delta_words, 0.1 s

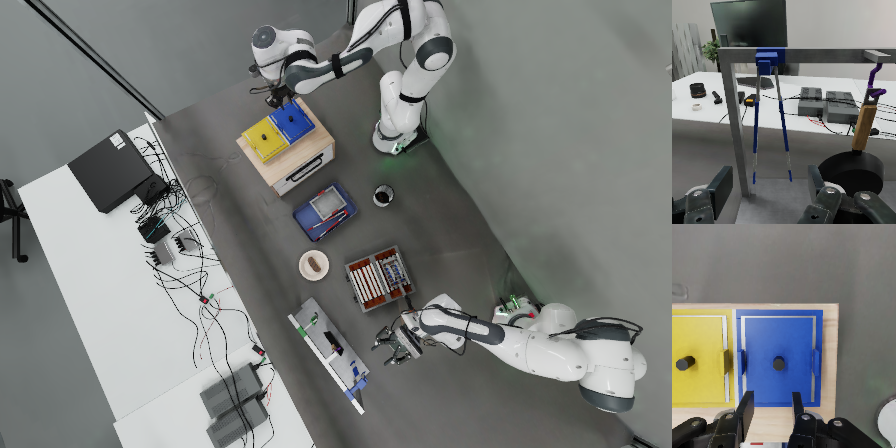R -191 1099 656, 4 100 3, 78 -5 62, 33. L 165 1245 -296, -72 32 -61, -65 -3 76, 63. Camera 1479, 0 99 17, 100 0 0

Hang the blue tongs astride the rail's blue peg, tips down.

R right 0 close 1 L right 13 up 7 tipnear 1 tipright 1 open 1
